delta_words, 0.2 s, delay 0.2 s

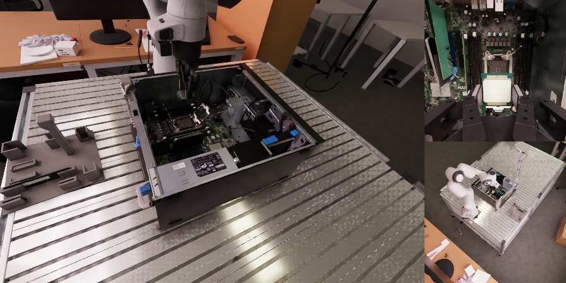R -41 331 490, 0 100 0, -43 0 90, 42. Camera 585, 9 75 65, 99 -12 0

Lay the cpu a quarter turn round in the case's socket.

R left 3 down 100 away 4 tipnear 1 close 40
